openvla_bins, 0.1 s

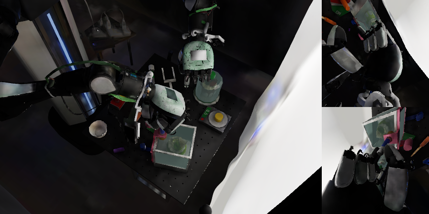R 6 53 741, 3 25 97, -100 -7 5, 14, tips 43 92 65, 44 52 71, 24 75 5, 38 75 -8, 53 71 -22. L 83 -99 874, -49 48 73, 12 86 -49, 37, tips 21 -104 76, 22 -41 78, 16 -73 12, 32 -74 0, 49 -73 -10. Camera 902, 0 -50 -87

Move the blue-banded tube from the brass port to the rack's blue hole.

128 127 126 128 128 128 0 128 128 128 128 128 128 128 128 128 128 128 128 128 128 128 128 128 128 128 128 128 116 128 128 128 128 128 128 128 128 128 128 128 128 128 128 128
